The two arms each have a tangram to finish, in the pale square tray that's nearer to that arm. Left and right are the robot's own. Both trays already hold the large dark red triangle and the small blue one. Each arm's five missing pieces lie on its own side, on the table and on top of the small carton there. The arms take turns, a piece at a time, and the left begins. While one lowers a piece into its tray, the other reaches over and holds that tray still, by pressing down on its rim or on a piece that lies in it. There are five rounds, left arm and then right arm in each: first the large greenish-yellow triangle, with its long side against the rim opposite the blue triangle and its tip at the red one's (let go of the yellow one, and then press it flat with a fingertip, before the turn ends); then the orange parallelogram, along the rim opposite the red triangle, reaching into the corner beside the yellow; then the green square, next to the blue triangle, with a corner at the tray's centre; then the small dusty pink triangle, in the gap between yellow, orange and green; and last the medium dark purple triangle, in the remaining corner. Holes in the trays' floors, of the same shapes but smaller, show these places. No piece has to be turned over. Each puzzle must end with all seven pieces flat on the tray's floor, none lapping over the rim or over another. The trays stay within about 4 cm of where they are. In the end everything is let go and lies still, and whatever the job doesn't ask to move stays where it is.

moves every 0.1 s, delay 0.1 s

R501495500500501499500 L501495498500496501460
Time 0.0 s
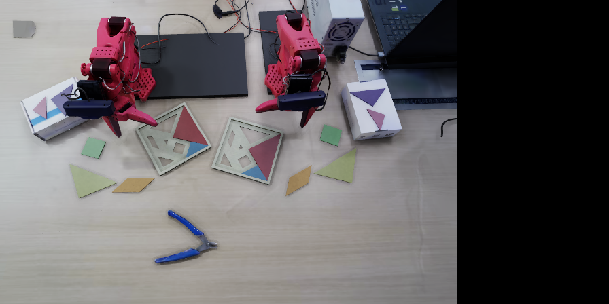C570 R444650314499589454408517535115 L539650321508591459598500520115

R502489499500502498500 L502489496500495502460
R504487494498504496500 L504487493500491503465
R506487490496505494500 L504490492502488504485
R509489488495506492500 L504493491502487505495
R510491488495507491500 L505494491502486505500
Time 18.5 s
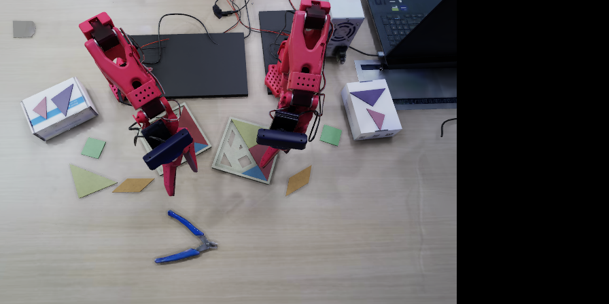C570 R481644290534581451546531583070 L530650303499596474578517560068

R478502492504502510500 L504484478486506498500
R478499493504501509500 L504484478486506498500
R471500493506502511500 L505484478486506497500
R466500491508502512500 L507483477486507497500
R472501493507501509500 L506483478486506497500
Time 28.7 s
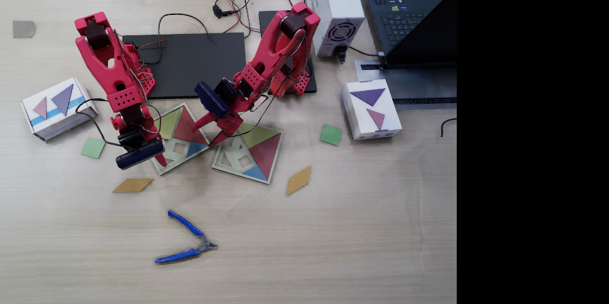C570 R458653311494599511449487585072 L486652313447573457578521441043

R500509500
R501504501
R504499501499499500500
R505498503
R505498505
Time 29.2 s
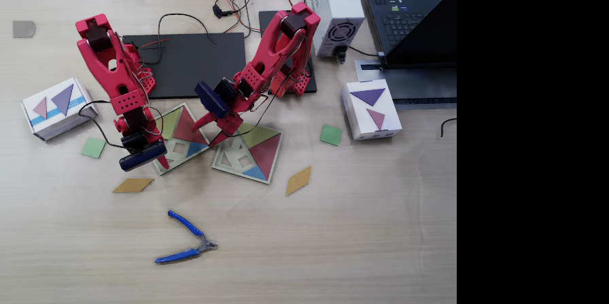C570 R459655311494599510448488585072 L486652313447573457578521441043

R505499507
R505499506
R505499506499500500500
R505499506
R503499504
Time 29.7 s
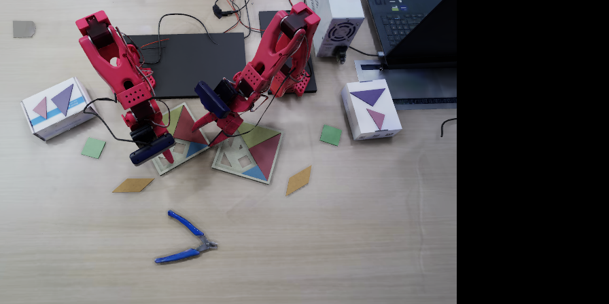C570 R462655315493599510448488585072 L486652313447573457578521441043

R502499501
R499499497501500500500
R497499493502499500500
R498494493500500499500
R501489495498500499500
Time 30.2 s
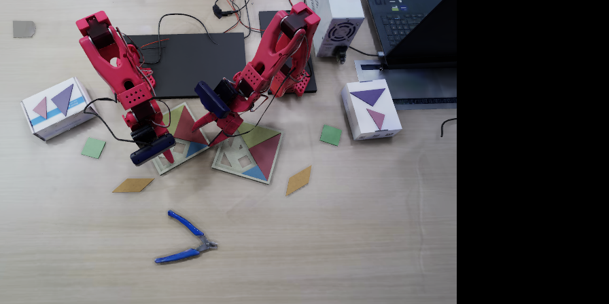C570 R461655314492599511448486585072 L486652313447573457578521441043

R504492506
R507496513498500500500
R505499517500500502500
R503500511
R502503506
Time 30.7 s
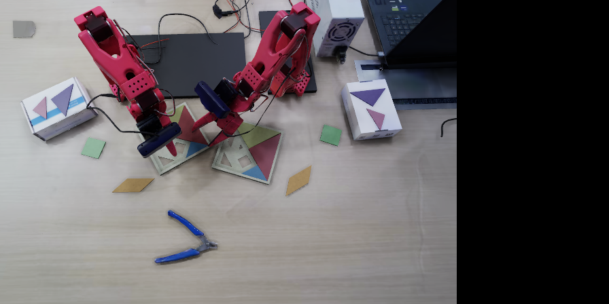C570 R463653318492599509448488585072 L486652313447573457578521441043

R501506504
R501506503
R499505503502500501500
R498504504502500502500
R496505506504500503500
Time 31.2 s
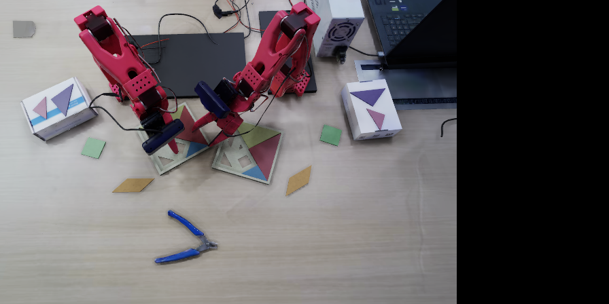C570 R463655320491599509448488585072 L486652313447573457578521441043

R495506507504499503500
R495505506504500503500
R496505506504500503500
R496505506504499503500
R496505506504499503500
R496505506504500503500
R496504506503500503500
R496504506504500503500
R496505506504500503500
R496505505503499503500
R496504506503500503500
R496504506504500503500
R496505506504499503500
R496505506503499503500
R499495499499502500500
R503486491496504497500
R502485490495506496500 L498489497498500502500
R501487489494508496500 L496476495497499504500
R499491490495510497500 L494479494496499505500
R498492489494512496500 L491483492495500507500
R498492487493512495500 L492488493495500506500
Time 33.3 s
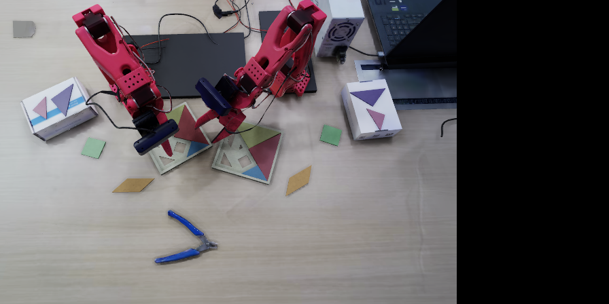C570 R462651317494600506459492591072 L488651315451577459579520442043

R499493485492512495500 L492488493496499506500
R498494486493513495500 L492488493495499506500
R497494486493513496500 L492488493495500507500
R495495488494512496500 L495491495497500505500
R493497490494512497500 L496493496498499503500
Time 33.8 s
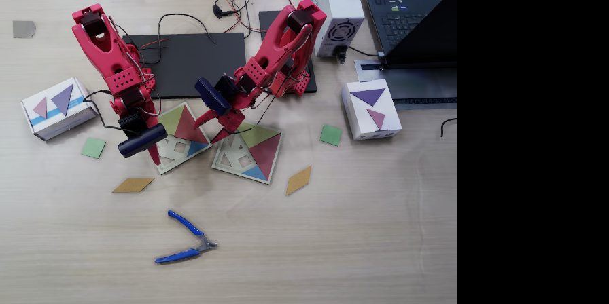C570 R460649311501600496481504598072 L487650314449575458578520441043

R493497490494512497500 L500491495498500500500
R494497489494513497500 L504487493498500497500
R494497490494513497500 L511487486498501491500
R492497490494512497500 L517489479497501486500
R492498490494512497500 L523493476498501483500
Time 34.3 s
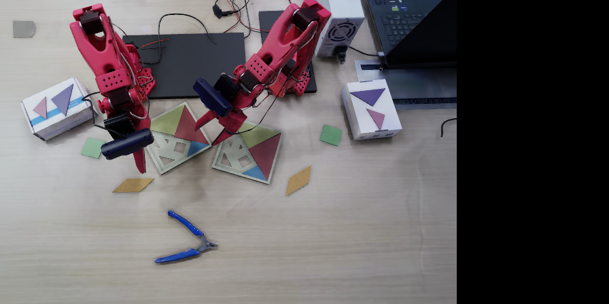C570 R456647305504599486503514599072 L491645309457579456578509439043

R492498490494513497500 L525496476500502482500
R491498490494512497500 L528499477502503482500
R491497490494512497500 L529499479503504483500
R495498495496507498500 L518499487502502491500
R494498494496507498500 L518500488503503491500
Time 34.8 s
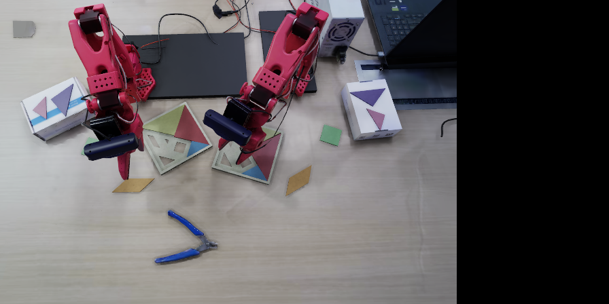C570 R452647301505597477522522595072 L503643299478589460575489434043

R492498492494510497500 L528502486506506487500
R494498494496508498500 L521500488504502492500
R494499495497507498500 L521501491505503492500
R492498493495510498500 L529504490509506489500
R493498494496508498500 L524502490506503493500
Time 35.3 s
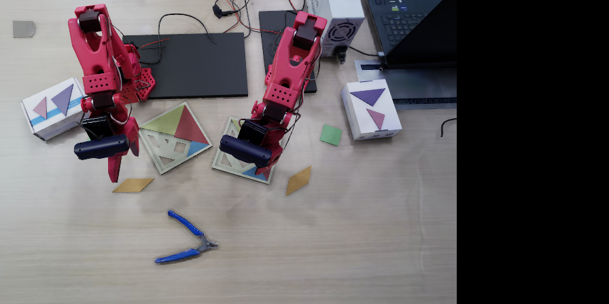C570 R449647298504595470535527590072 L514645294491595470566483426043

R493499496497507498500 L523503493507505494500
R492499494495508498500 L531505494510507493500
R494499496496507498500 L527504494508504495500
R495499497497506499500 L524505496508505497500
R494498496497506499500 L526508498510506497500
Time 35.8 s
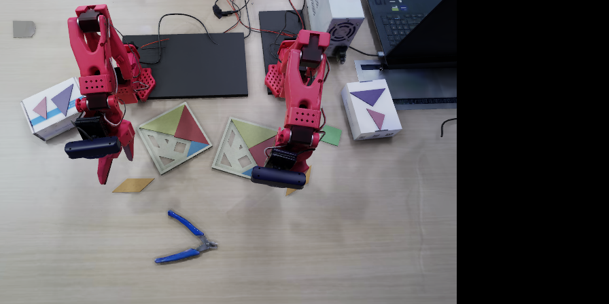C570 R446647296503593464546530583072 L527647291499599485556488418043

R494498496497505499500 L524507498508504498500
R496500497498504499500 L517507499506503499500
R496501499499504499500 L514509500505502500500
R496501500500504499500 L512509501505502500500
R497501500 L509506501503502500500
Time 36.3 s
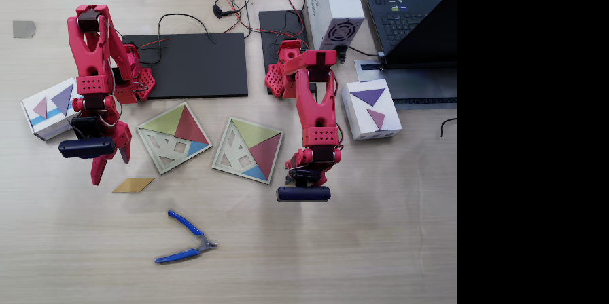C570 R444646295501592461552533579072 L537651290501600497549497413043

R498500499 L506504501
R498501499500502500500 L504505500
L502508501
R498500499499502500500 L501508500
R498499499 L501508501
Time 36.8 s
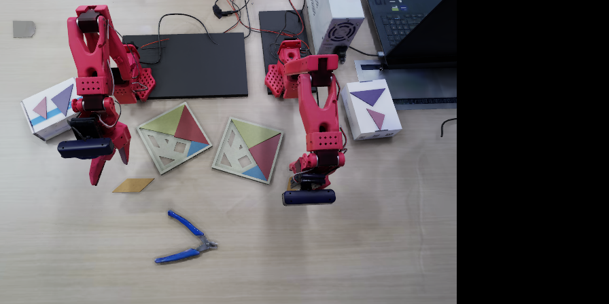C570 R443647295501592461554533578072 L539653290501600498548498412043

L501507501
L501505502
L501502501
L501501501
L501501502
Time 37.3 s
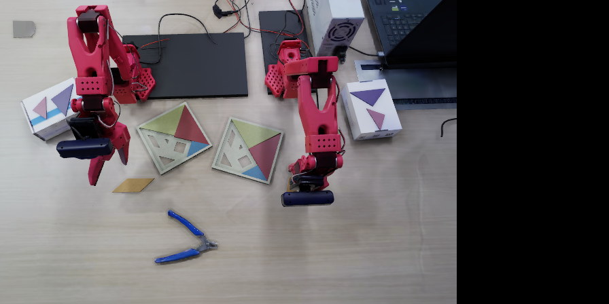C570 R443647295501592460555533577072 L539655290501600498548498412043

L501501501
hold
hold
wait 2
L500498499499500500480
L501496497498500500480
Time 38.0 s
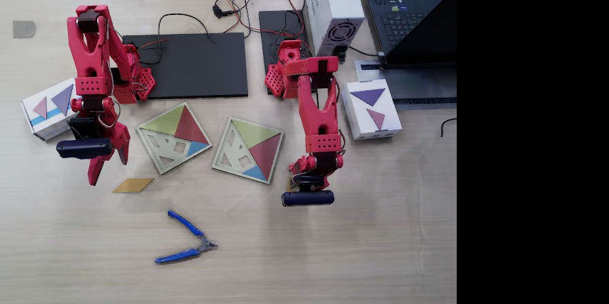C570 R443647295501592460555533577072 L539655290501600498548498412040

L500497498499500500486
L500498499
hold
hold
L500499499499500500506
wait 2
R506500498498501498470
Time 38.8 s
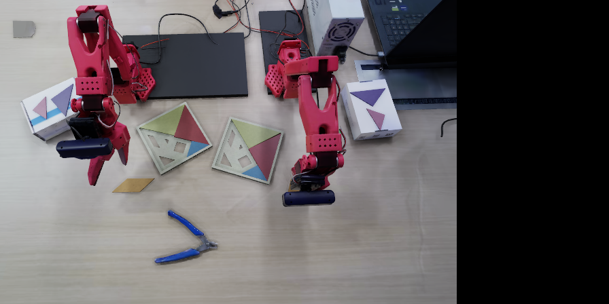C570 R443647295501592460555533577072 L539655290501600498548498412027

R511500496497501496471
R521500493494500494479
R527499491492501491495
R533500493492501488500
R536501494492501486500
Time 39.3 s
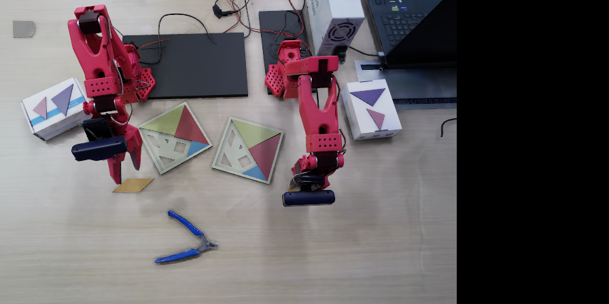C570 R452646291509586450562534570043 L539655290501600498548498412027

R537502497494500486500 L495493502500498500500
R537501499495500485500 L490486504501496500500
R536502502496499485500 L481484508500492500500
R536502504497499484500 L472485511498489500500
R536501505498499484500 L468488514496487501500
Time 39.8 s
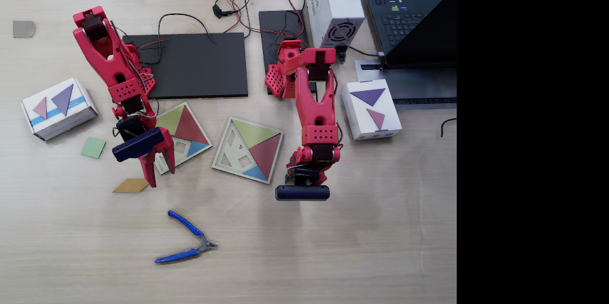C570 R470646290531574441572522566043 L534649291501600495556495417027

R536500505498498483500 L467491514495486502500
R523499503498498490500 L480496508497492502500
R519502505500498492500 L482497511498492502500
R524504507501498488500 L475495517497486504500
R524509508501497489500 L470496522497486505500
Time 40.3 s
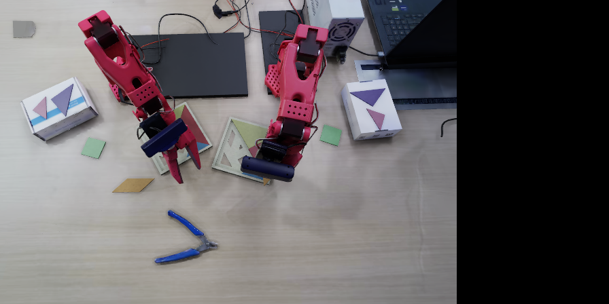C570 R483648293547566441575506566043 L521645297499599489574493433027

R519510506500498491500 L473498523497486505500
R510510503500499495500 L476500525498487506500
R505508500 L478501524499487506500
R503505500 L488502515500492504500
R499506503502499502500 L490503514499494504500
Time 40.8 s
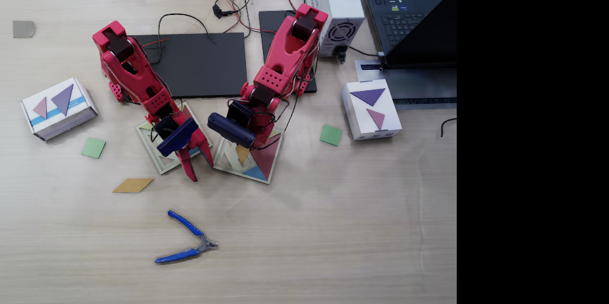C570 R489654295554561443574498568043 L508644307493598483589499454027

R496509506504499504500 L489504516500492505500
R496509506503499504500 L491505515501494503500
R498506504502499502500 L495507510501496503500
R499505503 L495508509500497502500
R499505503 L496509508501498502500
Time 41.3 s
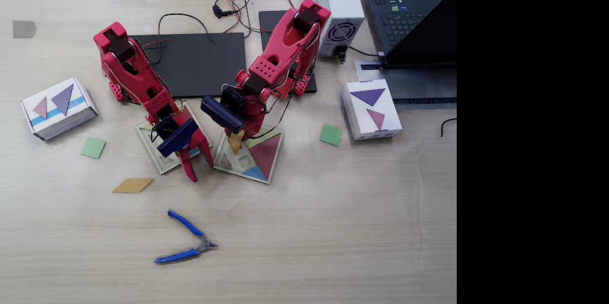C570 R489654295554561443574498568043 L504646313488598481594505465027

R499504503 L497507506500498502500
R499504503 L499507505
R499505503502499502500 L499507503501500499500
R499505503 L500508502
R499504503 L500508502
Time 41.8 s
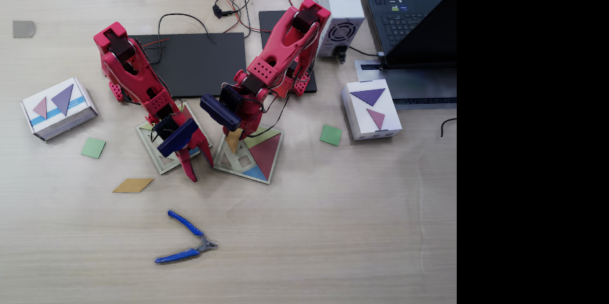C570 R489654295554561443574498568043 L503649314487597481594507468027

R499503503 L501506502
R499503502 L501503503
R499502502 L500502502
R499502502 L500501502
R499502502 L500501502
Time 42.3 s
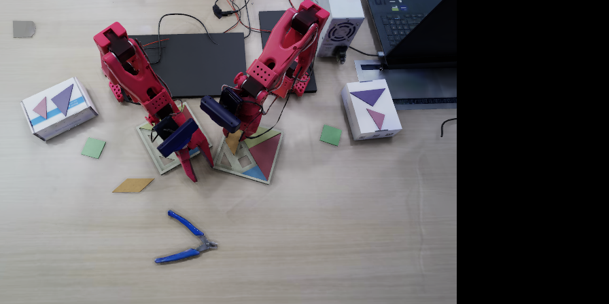C570 R489654295554561443574498568043 L503650314487597481594506468027

L500501502
R499502501
hold
hold
L500500500500500500521
L500500500500500500521
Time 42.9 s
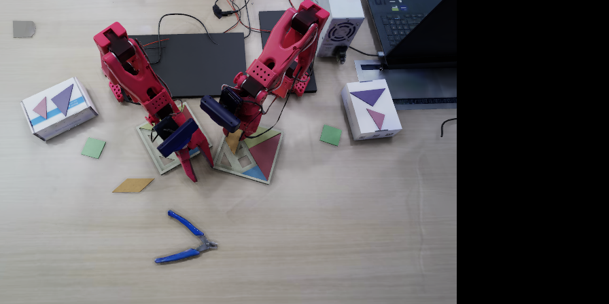C570 R489654295554561443574498568043 L503651315487597482594506467029

L500501500500500500515
hold
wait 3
L503500497500501499500
L506499494499502499500
L502504491
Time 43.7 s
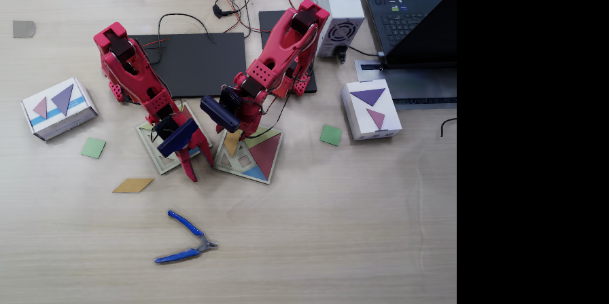C570 R489654295554561443574498568043 L503651315487597481594506467046

L497511490499499501500
L496508495
L498500500500498501500
L496498503
L494499504500499502500
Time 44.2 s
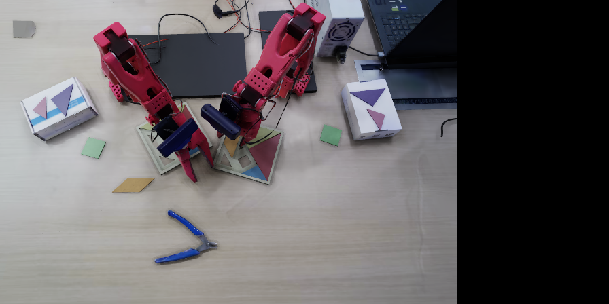C570 R489654295554561443574498568043 L503654313488598482594505467046

L491497503
L490496502498501503500
L493497500
L496498500
L503499500500501499500
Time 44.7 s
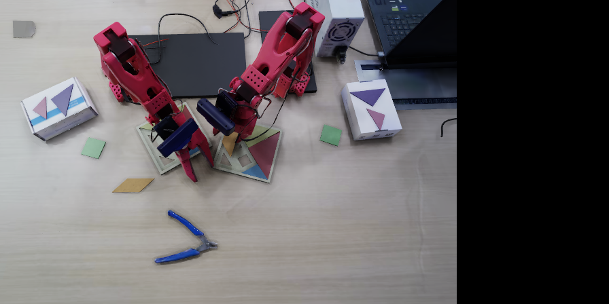C570 R489654295554561443574498568043 L501654315487598482594507468046

L510500500501502497500
L506494498500501499500
L501490497499500501500
R502487498498500498500 L499480497
R504475496496500496500 L500471498
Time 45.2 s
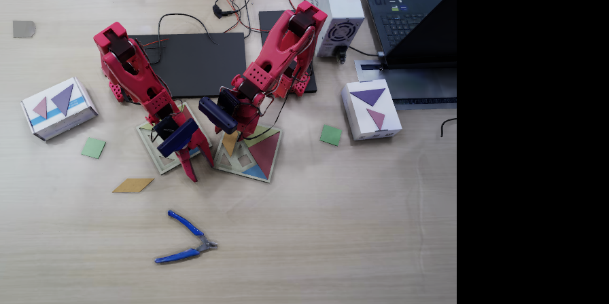C570 R489654296554562443574498568043 L502651315488598483594506467046

R504478496496500496500 L499480497
R506481492494501494500 L500493497
R508481490493501493500 L501498498
R508481490493501493500 L500499498
R508480489492501493500 L500499498
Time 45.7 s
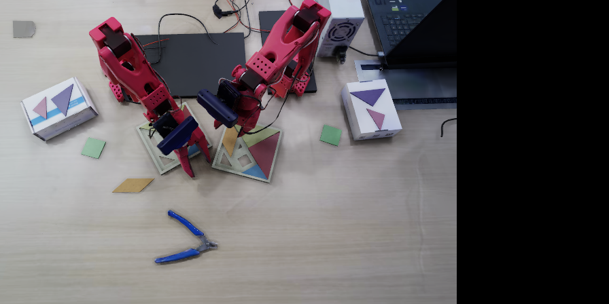C570 R487655298551569448573498568043 L502646315487598482594506467046

R508480489492501492500 L500498498
R505488493495501495500 L500498499
R503491495497500497500
R502494496498500498500
R501497498
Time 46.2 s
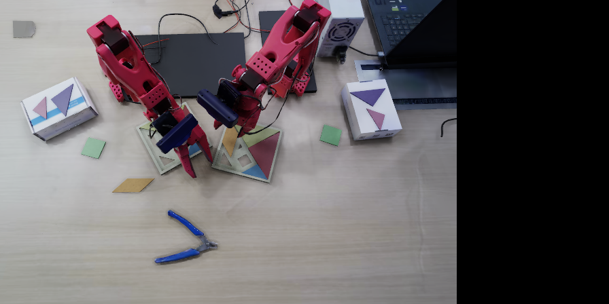C570 R488652297554564445573498568043 L502645315487597482594506467046

R500498499
hold
hold
hold
hold
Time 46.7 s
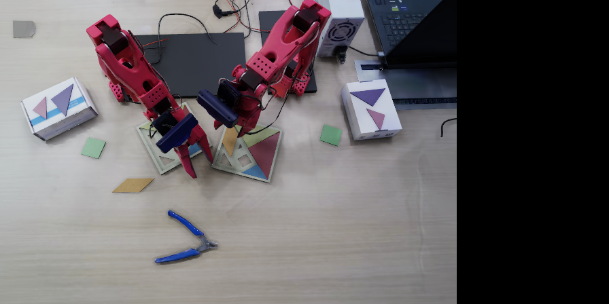C570 R489651297554563444573498568043 L502645315487597482594506467046

R498493497498500502500 L501496499500497501500
R497486495497499504500 L502493499500495501500
R491486493498498510500 L505494499500493502500
R486489492499497515500 L508497500500491502500
R483492491499496517500 L509499498500488503500
R482495492500495517500 L509500497499487503500
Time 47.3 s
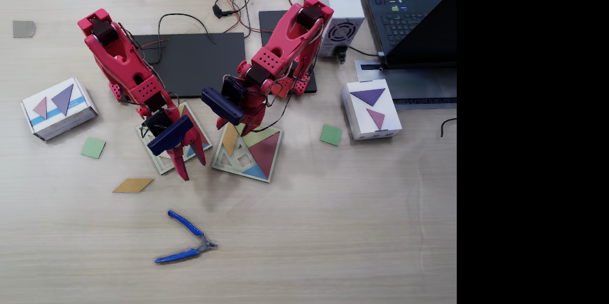C570 R484646294545570445569511571043 L504642314486597479597509476046

R485497494500496513500 L507500498499490503500
R489498495501496510500 L505501499500492502500
R490501497502496510500 L505502499500493502500
R490504498503496510500 L505502499499493502500
R485504497505495513500 L507502499499490503500
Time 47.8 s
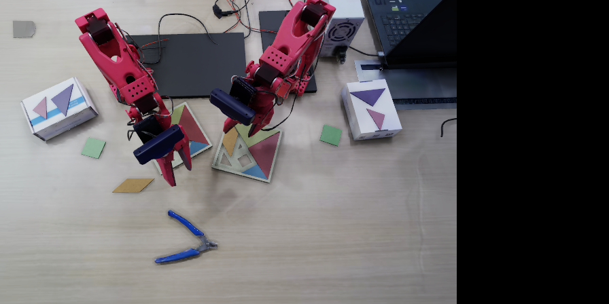C570 R477644291533579449559525577043 L508642313486596476599513493046

R480503496506493516500 L509503499499487503500
R479502496507492516500 L510504499499486504500
R479503497508491515500 L510504499499487504500
R480503497508490514500 L510504499499487503500
R479504498509490513500 L509504499499487504500
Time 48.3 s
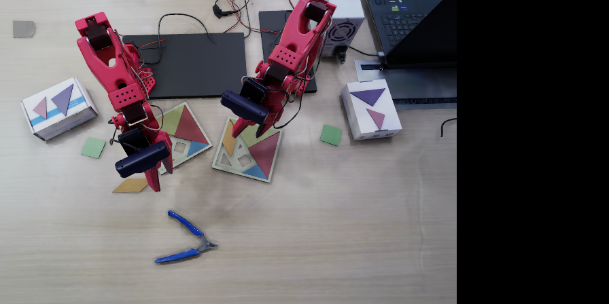C570 R468644289517590461541530586043 L513643312486594470597519513046

R479505499511490512500 L510504500499487504500
R479506500511489511500 L510504500499486504500
R479507501512489510500 L509505500499487504500
R479507501513489509500 L509505501499488504500
R480509502513489507500 L508504501500489503500
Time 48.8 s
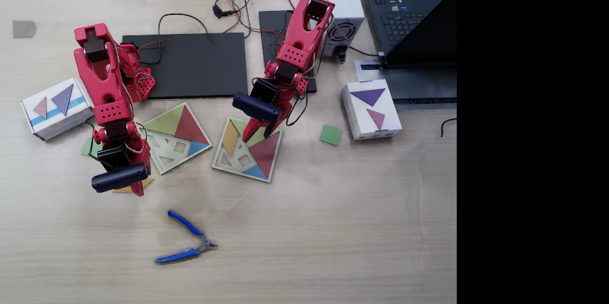C570 R457647288504598481517518597043 L518645312487593465590526535046

R482510502512490505500 L506503500500491503500
R489507502508494503500 L503503501499495502500
R493507502505496501500 L503503501499496501500
R494510502505495501500 L503502500500496501500
R493511503506496501500 L502502500500496501500
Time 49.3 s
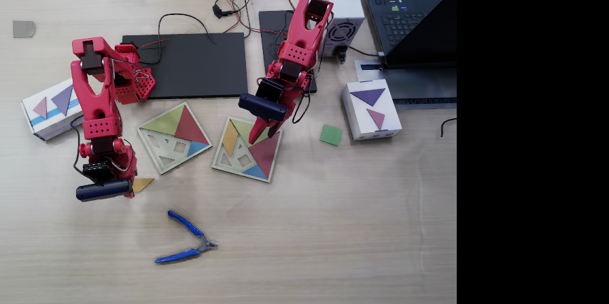C570 R450651289499600497502503600043 L520646312488592463584530545046

R495507502504497501500 L501502501
R498506501 L501501501
R500508501 L501501500500498500500
R500509502 L501502500
R500510503 L502502501
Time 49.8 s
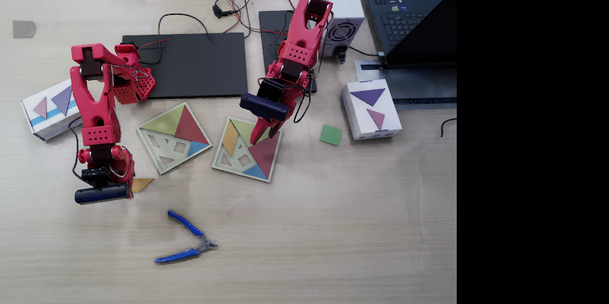C570 R449654288499600498500502600043 L521646312488592462582531547046

R500509503 L501501501500499501500
R500507504
R500504503
R500503503
R500503503
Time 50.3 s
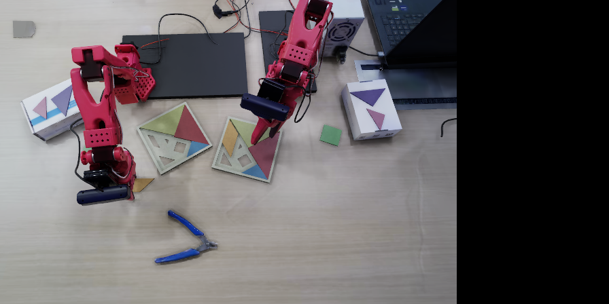C570 R449655288499600498500502600043 L521646312488592462582531548046

R500503503
R500503503
R500502502
hold
hold
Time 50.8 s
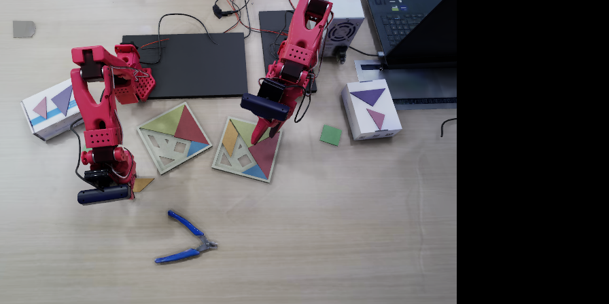C570 R449656289499600499500501600043 L521646312488592462582531549046

hold
R500498498499500500480
R500494495497500500480
R501496497498500500486
R500498499
R500498500
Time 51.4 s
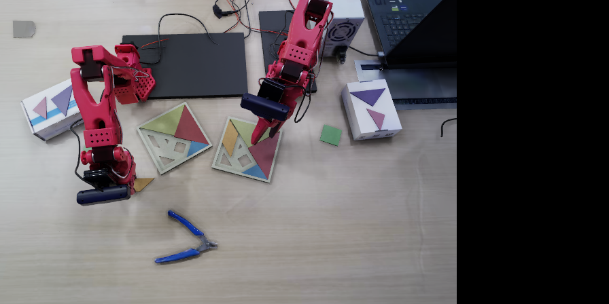C570 R449655288499600497499503600027 L521646312488592462582531549046

R500498499
R500498499500500500506
hold
hold
hold
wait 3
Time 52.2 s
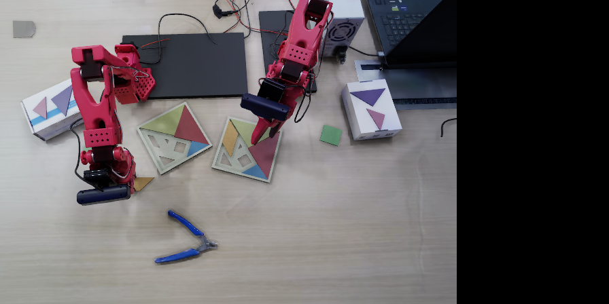C570 R449655288499600498499502600027 L521646312488592462582531549046

R502495505501503500500 L494499497499500502507
R503490510503506500500 L487497494498501504507
R506487511501512500500 L479498493499502505500
R510488513500515500500 L472496491499501507500
R510490514500516500500 L467497492499501509500
R509493514500516500500 L464498493499501510500
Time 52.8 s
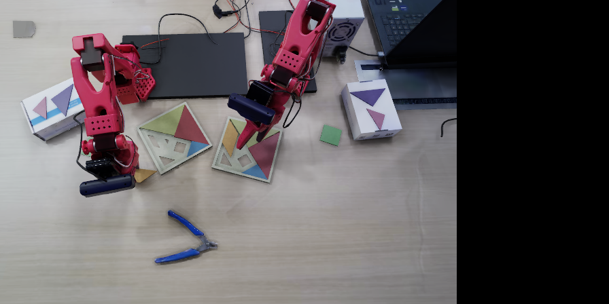C570 R451650293498600500518501598027 L512646309480590461578539549053

R506496510500511500500 L473499496500501507500
R506497511500511500500 L473499499500501507500
R507496514500515500500 L466499500501501509500
R505497511500510500500 L475499500500502506500
R505499511500511500500 L478501502500502505500
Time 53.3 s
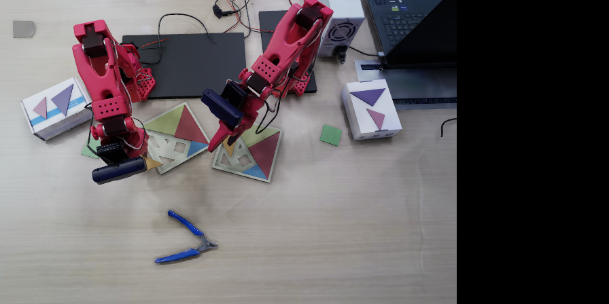C570 R454648299498600500541501591027 L497646307467586461572549549053

R506498514499517500500 L474503504502501507500
R507498516499518500500 L477506504502501506500
R506499517500518500500 L483509503501501504500
R506500515499518500500 L492511503
R505501514498518499500 L498511503501501499500
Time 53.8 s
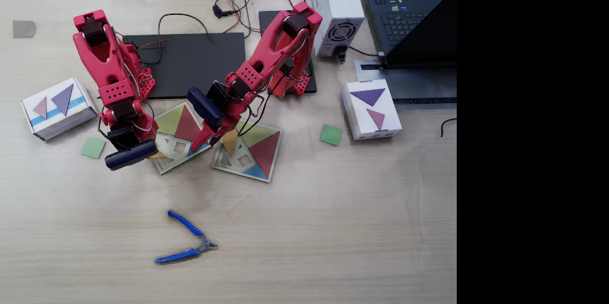C570 R457647306498600500566502575027 L488649309459584463568555550053

R504503514498517499500 L503511504502501497500
R503505514499516499500 L506510506504501495500
R502507511500513500500 L504507505503501496500
R502508508500509500500 L503506504502501497500
R502508505499506499500 L503505504502501497500
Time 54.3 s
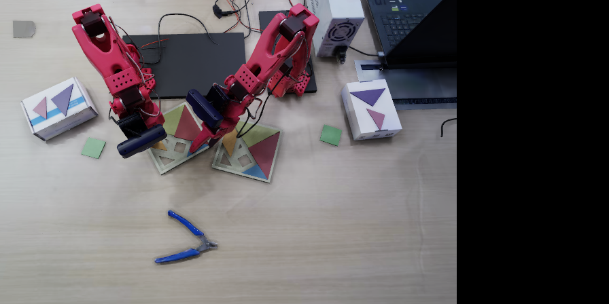C570 R457649314498600500585502553027 L488651309459584463568554550053

R501507503 L503505504502501497500
R500507502500501500500 L503505504502501497500
R500507501 L503506504502500497500
R500508501501500501500 L503505503502500498500
R500507502 L502504503
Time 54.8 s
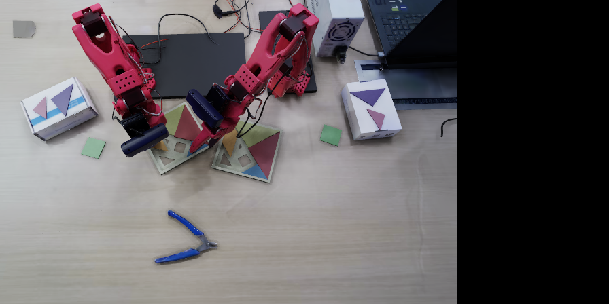C570 R458652314498600499586502551027 L488651309459584463568554550053

R500503501 L502504502
L502503502
L501502502
L501502502
L501502502
L501502501
L501502501
L501501501
hold
L501502501
hold
R500501501500500500530
R500500500500500500530
